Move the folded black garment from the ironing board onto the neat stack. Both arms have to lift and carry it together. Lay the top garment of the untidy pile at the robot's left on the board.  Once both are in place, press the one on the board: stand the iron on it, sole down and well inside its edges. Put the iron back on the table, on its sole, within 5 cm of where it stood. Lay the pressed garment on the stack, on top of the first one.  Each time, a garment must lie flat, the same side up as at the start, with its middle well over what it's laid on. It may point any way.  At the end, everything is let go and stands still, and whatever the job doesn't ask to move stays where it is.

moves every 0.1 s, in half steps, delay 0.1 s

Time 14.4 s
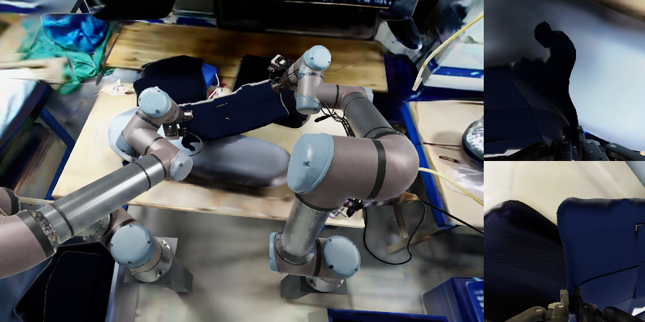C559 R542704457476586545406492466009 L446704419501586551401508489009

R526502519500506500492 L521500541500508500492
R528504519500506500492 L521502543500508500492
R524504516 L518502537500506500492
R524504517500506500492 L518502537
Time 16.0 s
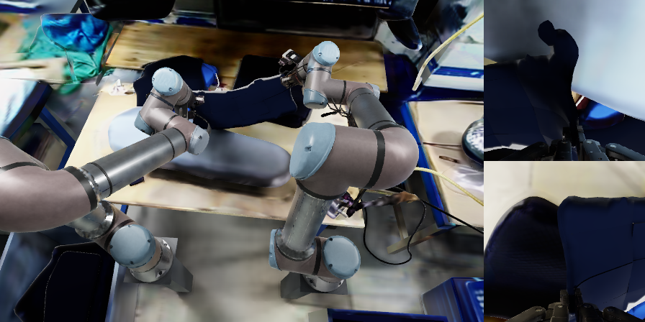C559 R553705465481586547403492475009 L455705437506586550400507500009

R526504517498506500492 L518502537500506500492
R528506517498506500492 L519502541500506500492
R528506519498508500492 L521502543500508500492
R528506519500508500492 L521502543500508500492
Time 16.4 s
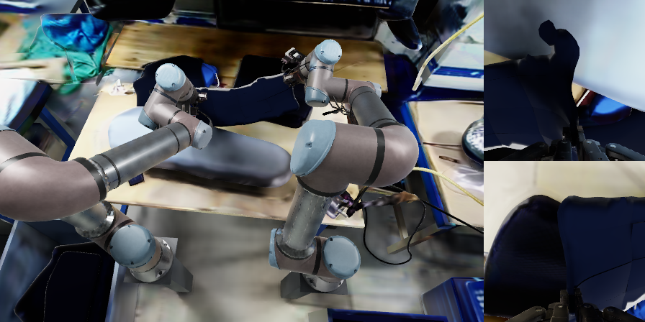C559 R556705467482586548403492478009 L458705442508586550400507502009

R526506515500506500492 L518502537500506500492
R526506515500506500492 L518502537
R526506517500506500492 L518504537500506500492
R528506519500506500492 L518504539500506500492
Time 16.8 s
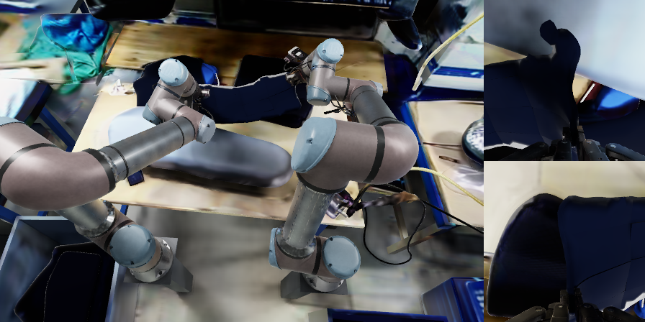C559 R558705469483586548402492480009 L460705446509586550400507505009

R528506519500508500492 L519504543500508500492
R528506519500508500492 L519502543500508500492
R526504515500506500492 L516502538500506500492
R526504517500506500492 L516502538500506500492
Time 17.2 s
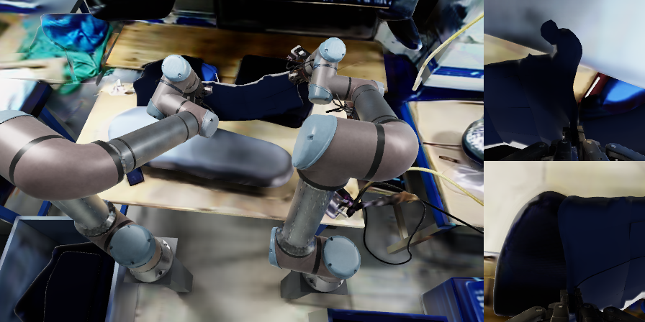C559 R562705471485586548402492484009 L463706452511586550401507508009

R526504517500506500492 L518502537
R528506519500508500492 L519502541500506500492
R528506519500508500492 L519502543500506500492
R528506519500508500492 L520504545500508500492
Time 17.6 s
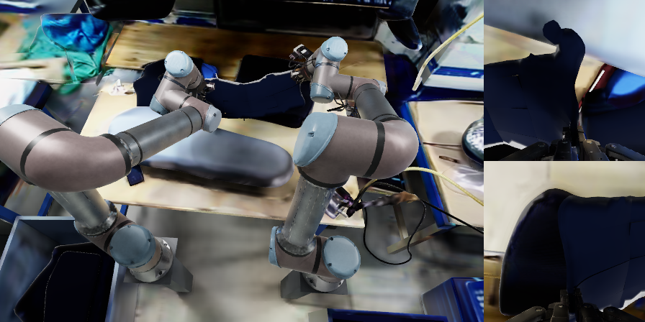C559 R565706473486586549401492486009 L465706456512586549401507511009

R526506515500506500492 L516502538500506500492
R526506515500506500492 L518504537500506500492
R526506517500506500492 L518502537500506500492
R528506519500506500492 L518502539500506500492
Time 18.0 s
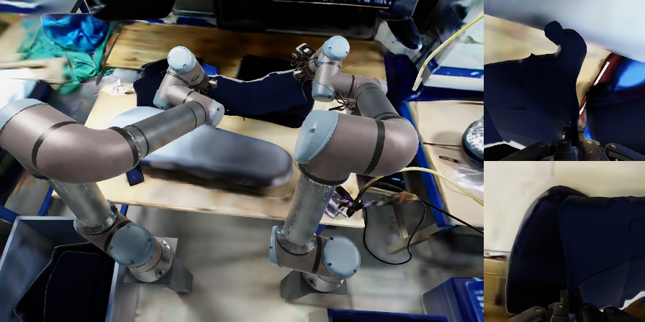C559 R567706475487586549401492488009 L468706460513586549401507513009

R528506519500508500492 L519502543500508500492
R528506519498508500492 L520504545500508500492
R526506515498506500492 L516504538498506500492
R526506515498506500492 L516504538498506500492
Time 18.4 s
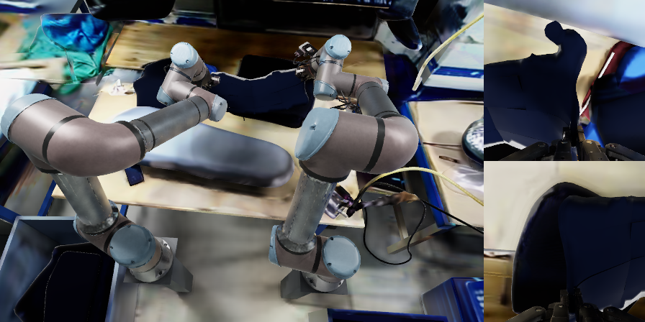C559 R570706477489586550401492491009 L470706465514586549402507516009

R526506515498506500492 L516504538
R528506517500506500492 L518504539500506500492
R528506519500508500492 L519504541500506500492
R528506519500508500492 L519504543500508500492
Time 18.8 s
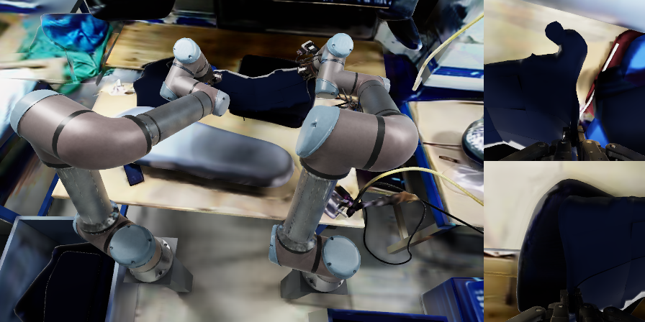C559 R573706479490586550401492494009 L473707470516586548402507519009

R526506517500506500492 L516502538500506500492
R526506517500506500492 L516504538500506500492
R526506517500506500492 L516504538500506500492
R528506517500508500492 L518504539500506500492
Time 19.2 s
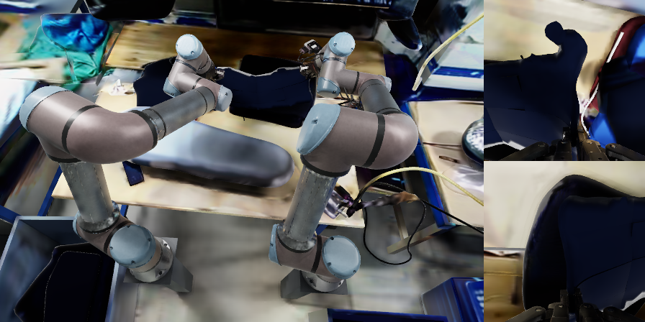C559 R576707481491586550400492496009 L475707474517586548403507521009

R528506519500508500492 L519504541500506500492
R530506518500508500492 L519504543500508500492
R526506515500506498492 L516504538498506500492
R526506515500506498492 L516504538498506500492
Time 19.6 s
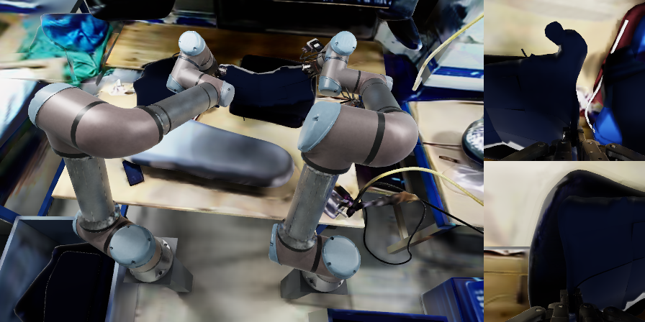C559 R579707483493586550400492499009 L477707479518586548403507524009

R526506515500506500492 L516504538498506500492
R526506517500506500492 L518504539500506500492
R528506519500508500492 L519504541500506500492
R528506519498508500492 L519504543500508500492
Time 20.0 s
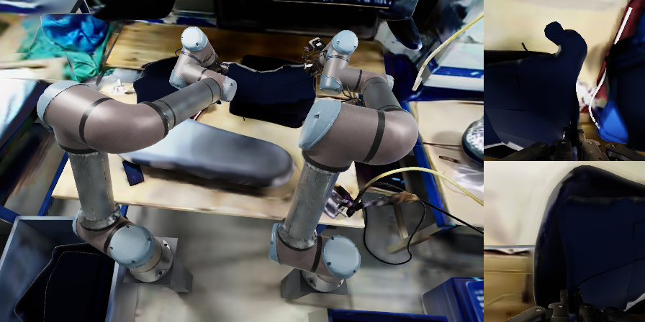C559 R582707485495586551400492502009 L480708484520586547404508527009

R526506515498506500492 L516504538500506500492
R526508515 L516504538
R524510516498506500492 L518506537500506500492
R526512517 L518508539
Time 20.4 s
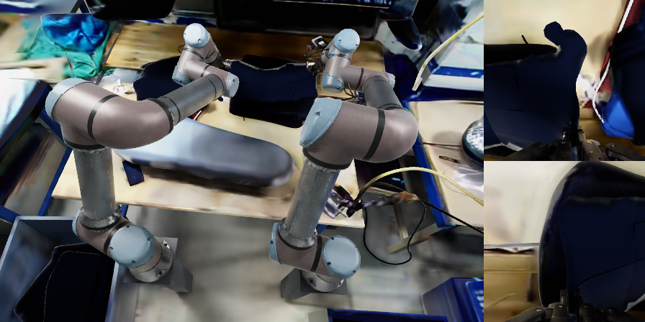C559 R585707487496586550400492505009 L483708489521586546405508529009

R526514519 L521510541500506500492
R526514519500506500492 L521512541
R524514516 L516510536
R524518517 L515514534498504500492
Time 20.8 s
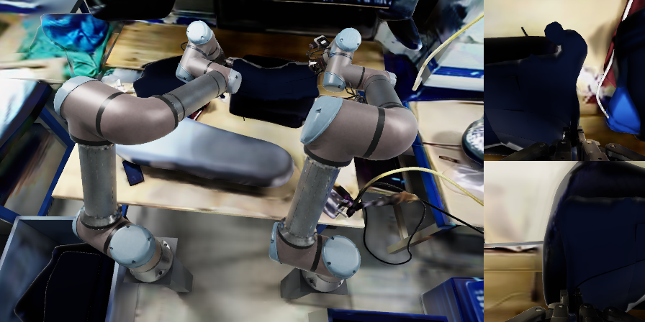C559 R587708489497586550400492506009 L485709493522586546405508531009

R525520521 L517518531
R528526525 L519522533
R530528528500504500492 L519526533
R531530530 L519528535
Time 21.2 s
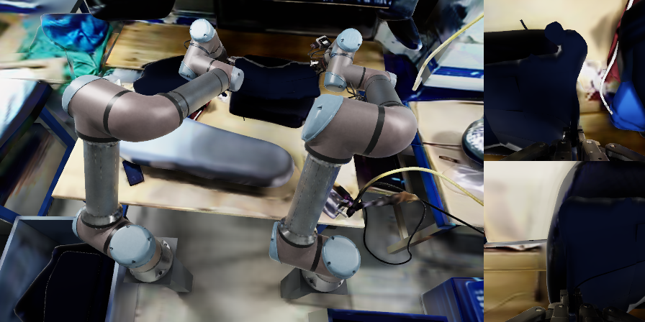C559 R590711492497586550401492508009 L488711498522586545406508532009

R526526525 L516524527
R526528525 L518526527
R524530526 L520528527
R524532528 L522530526
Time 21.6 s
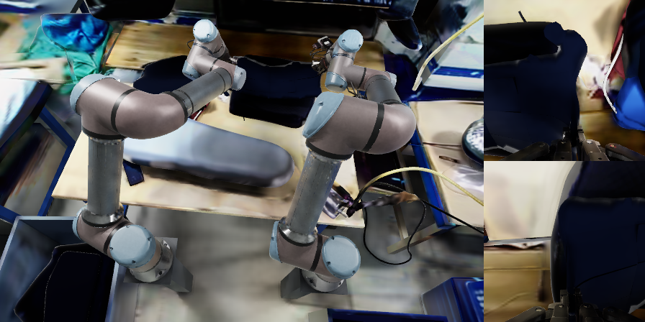C559 R593713494498586551401492509009 L489713501522586545406508532009

R524536528 L522532528
R525536530 L522534528
R521532524 L519528525
R521534522 L517532523
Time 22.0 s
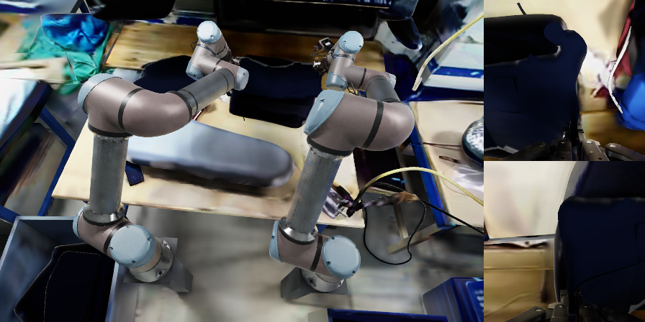C559 R596717498498586551401492509009 L492717504522586545406508532009

R521536520 L515534521
R521540520 L515538521
R521542520 L512540520
R521544520 L513540522
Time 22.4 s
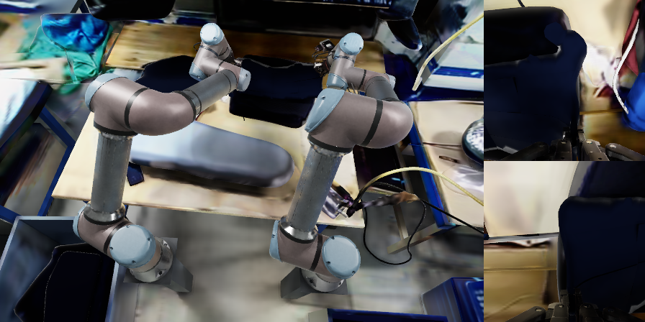C559 R598721500498586551401492509009 L494721507522586545406508532009

R518536517 L510534516
R515538513 L504536511
R514542507 L502538508
R511546504 L497542505
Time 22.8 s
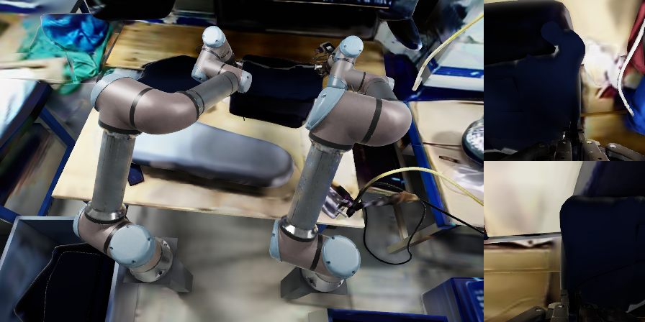C559 R600725502498586551401492509009 L495725509523586545406508532009

R511550502 L495548503
R510554500 L492552500
R508548498 L490546500
R508548498 L490546500
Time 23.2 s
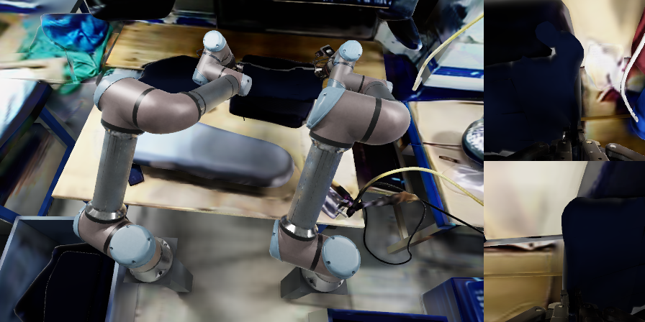C559 R601729503498586551401493509009 L495730509523586545406508532009

R508550498 L490546500
R508552498 L490550500
R507548496 L492546500
R505548497 L491544498
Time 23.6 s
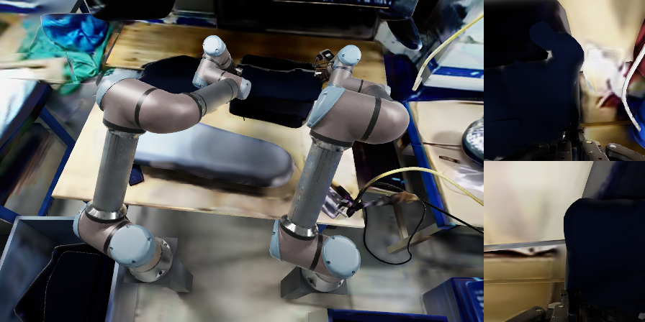C559 R602735503498586551401493509009 L494735509523586545406508532009

R505546497 L491544498
R504536497 L493534497
R502528498 L496526499
R502520498 L498518498
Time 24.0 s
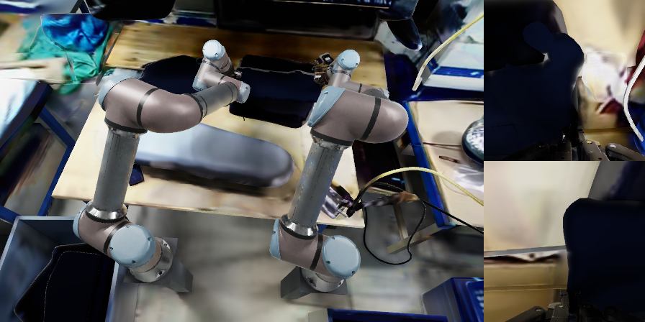C559 R603739503498586551401493509009 L494739509522586545406508532009

R500508498498500500537 L498504498500502500537
R500496498498500500537 L498494498500502500537
R500480498498500500537 L498480498500502500537
R500468498500500500537 L498470498500502500537
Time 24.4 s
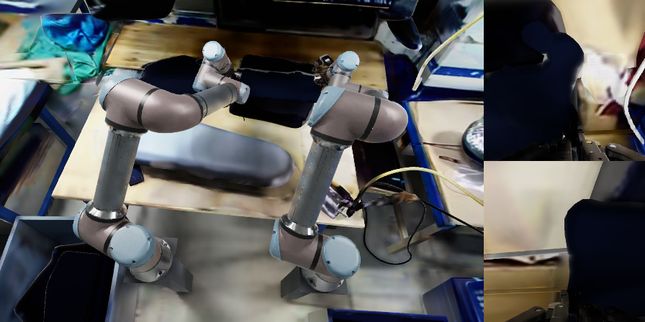C559 R603741502498586550401492509021 L494740509523586545406508533014

R500464500500500500525 L498468498500500500531
R500452502502500500510 L498458500500500500517
R500450502 L498456500
R500446502 L498450500
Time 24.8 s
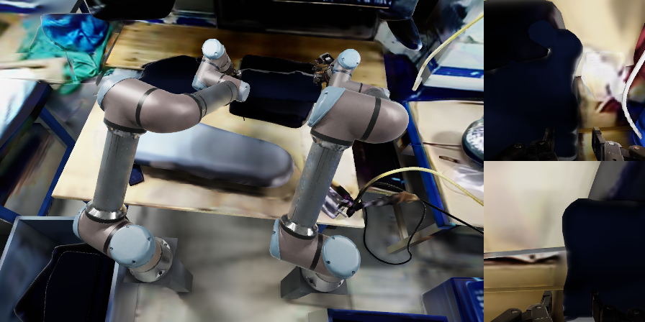C559 R603737502498587550401492509046 L494737509523586545406507533046

R500446502 L498452500
R500456502 L498462500
R500468502 L498472500
R500478502 L498482500
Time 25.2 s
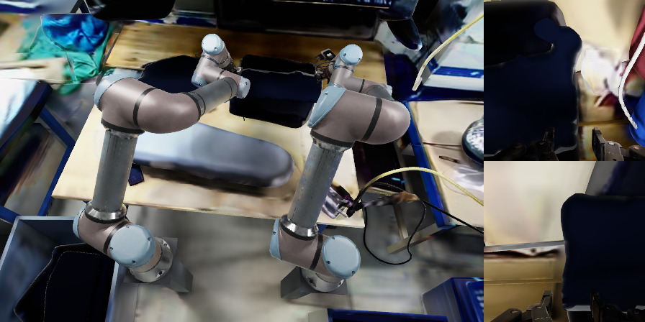C559 R603733502498586550401492509046 L494732509523586545406507533046

R500484502 L498488500
R500488500 L498492500
R500492500 L498496500
hold
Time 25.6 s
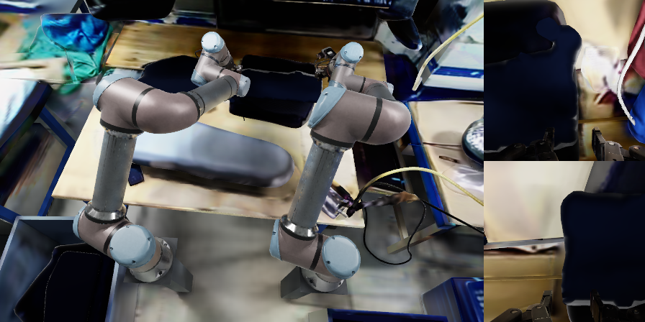C559 R603731503498586550401492509046 L494730509523586545406507533046

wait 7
L500504500
R500504500 L500504500
L469504506500496500500
L381506527502484500500
L256508544504468499500
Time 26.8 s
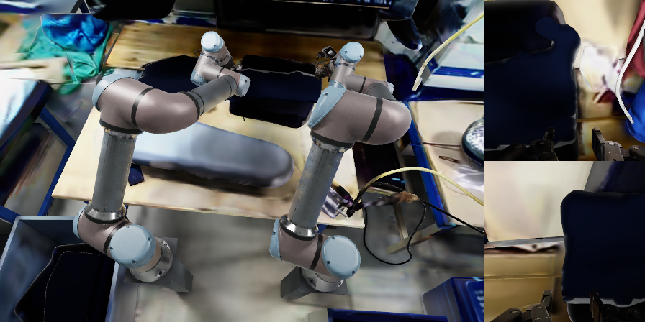C559 R603730503498586551401492509046 L491730510522586546406508532046

L272506541504470499500
L165502541508456498500
L236498528506466499500
L299496517506474499500
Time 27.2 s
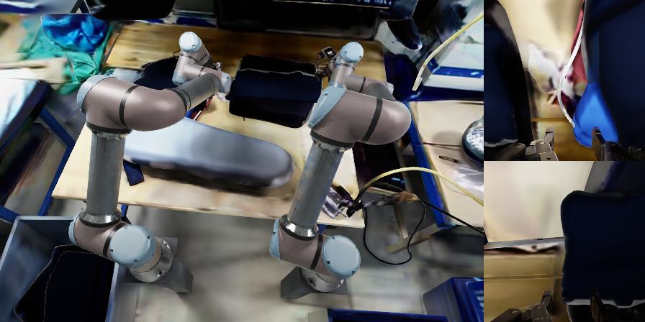C559 R603731503498586551401492509046 L464732515517585549402508520046

L219496505508464500500
L279496499506472501500
L173498480508458500500
L240496478506466501500
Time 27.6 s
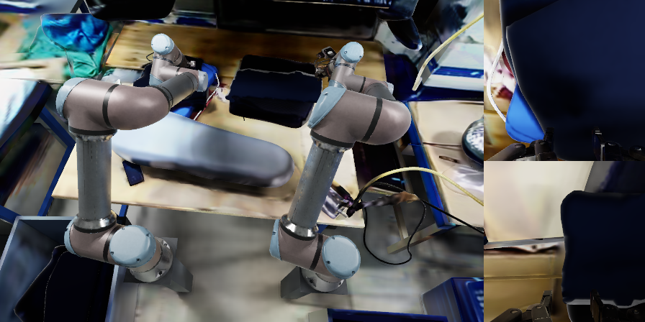C559 R603731503498586551401492509046 L434732516510584553401508507046

L180498454508458500500
L257496460506468501500
L242496445506466501500
L280496445504470501500
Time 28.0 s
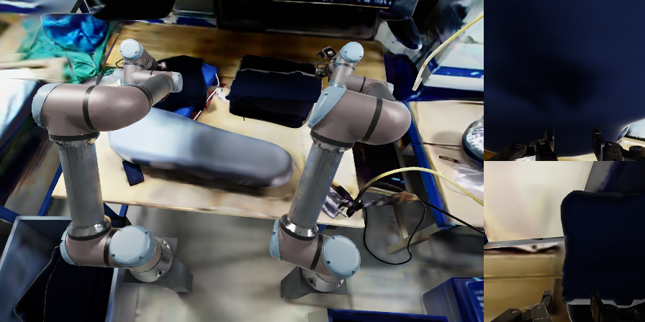C559 R603730503498586551401492509046 L400733512501583556401507492046

L338496458504478501500
L394494471502486502500
L441494484502492502500
L472494492
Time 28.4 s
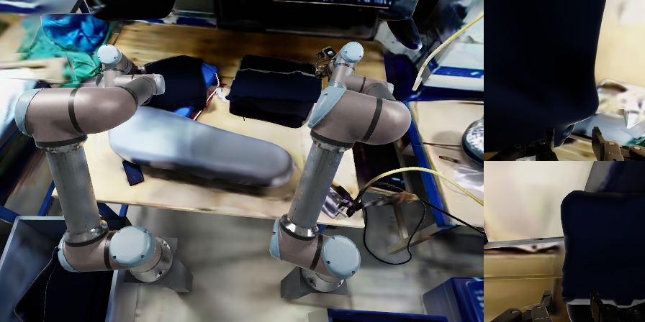C559 R603730503498586551401492509046 L378733507495582557402507481046

L487494495
L493492497
L498494498
L500494500
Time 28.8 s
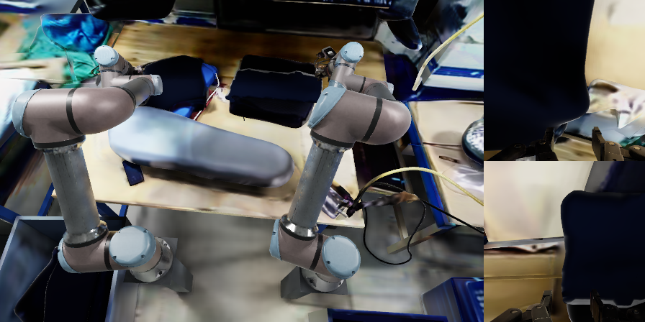C559 R603730503498586551401492509046 L376733506494582557402507481046

hold
hold
hold
hold
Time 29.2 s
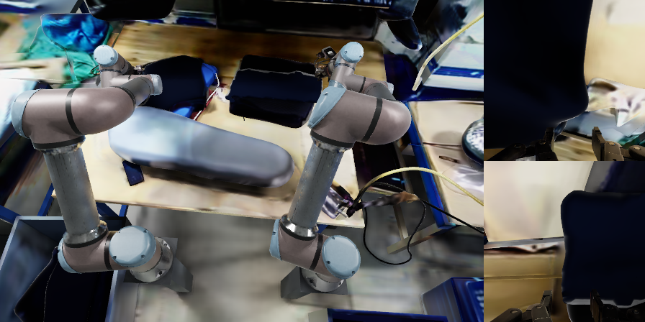C559 R603730503498586551401492509046 L376732506494582558402507480046

hold
R484500510
R440498537500494500500
R369498576502488500500
R281500615502480498500
R304502600502482500500
R232504617504478499500
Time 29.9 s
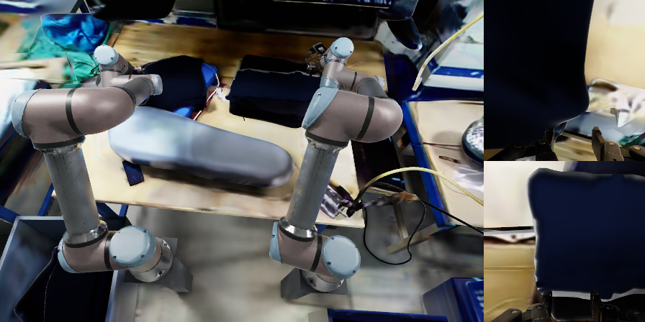C559 R586729512496586551400493504046 L376732506494582558402507481046

R291504584502484500500
R211506593504478499500
R271506566502484500500
R183510566504478499500
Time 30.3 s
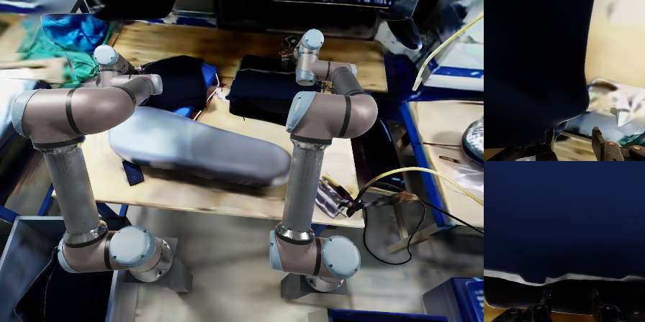C559 R561729522492585552400493497046 L376732506494582558402507481046

R250510544502482500500
R168512534504476499500
R240512519504482499500
R171514501504478501500
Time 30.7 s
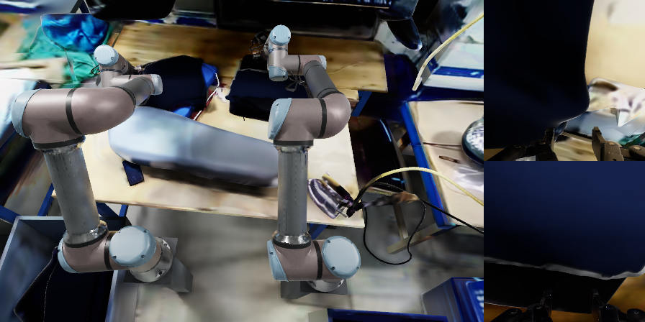C559 R527730529488584553401493488046 L376732506494582558402507481046

R247512493504484501500
R196514473504480501500
R270512474502484502500
R240514456504482501500
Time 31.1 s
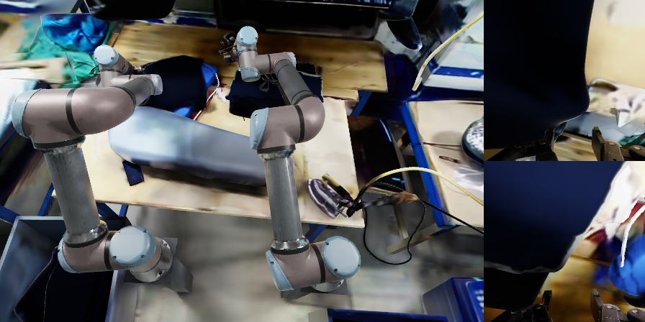C559 R489730529483583553402493479046 L376732506494582558402507481046

R245514444502484502500
R302514453502488502500
R340512458502490502500
R400512472500494502500
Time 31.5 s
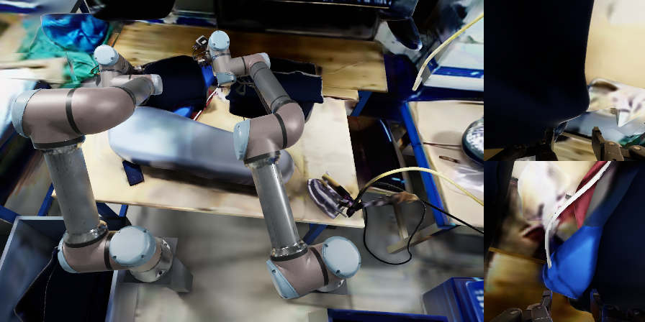C559 R461731523479582553404493473046 L376732506494582558402507481046

R441510482
R467508488
R485508495
R493508497
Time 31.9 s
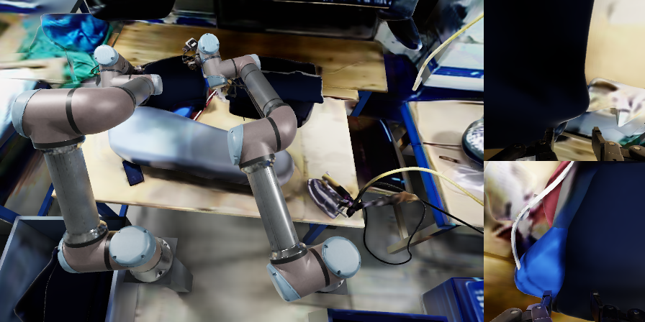C559 R455732521477581553405492471046 L376732506494582558402507481046

R496508499
R498506498
R500506498
hold
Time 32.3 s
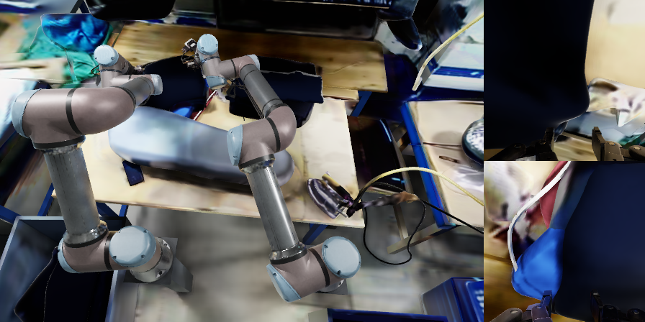C559 R454732521477582553405492471046 L376732506494582558402507481046

hold
hold
hold
hold
R500496502
